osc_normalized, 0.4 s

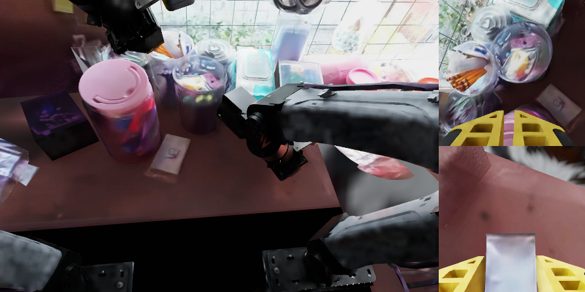R 219 -200 62, 32 -49 -81, -89 -44 -8, 35. L 323 57 285, 44 -40 -80, -88 -37 -30, 4. Camera -74 2 555, 55 -10 -83, -9 -99 6

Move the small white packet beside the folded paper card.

[0.241, 0.562, -0.073, -0.010, 0.001, 0.534, 0.39, 0.000, 0.000, 0.000, 0.000, 0.000, 0.000, 0.92]
